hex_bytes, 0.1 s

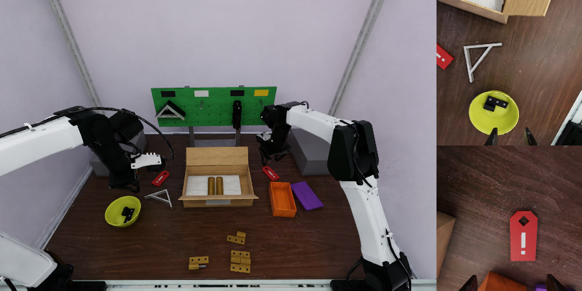R 214 577 605, -5 100 7, 91 2 42, 62. L -243 475 390, 16 98 8, 33 2 -94, 24. Camera 664, 0 63 77, 100 0 0

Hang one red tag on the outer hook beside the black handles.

7F5814821800800800575800800800800800800BE9
